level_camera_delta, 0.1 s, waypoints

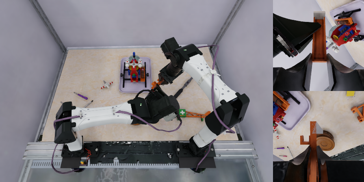R 116 641 416, -7 96 27, 63 25 -74, 11. L 77 605 352, 32 52 79, -59 76 -27, 29. Camera 855, -2 87 49, 100 2 0

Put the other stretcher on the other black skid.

R501500500499501499489 L500500500500500498471
